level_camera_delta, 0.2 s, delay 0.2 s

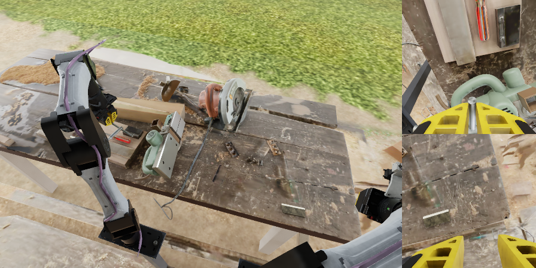R 430 522 197, 25 84 48, 89 -1 -45, 29. L -325 557 513, 7 100 5, 50 -8 86, 6. Camera 777, 0 78 63, 100 0 0

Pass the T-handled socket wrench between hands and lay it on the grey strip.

R537488483494513505501 L473551520500495495494
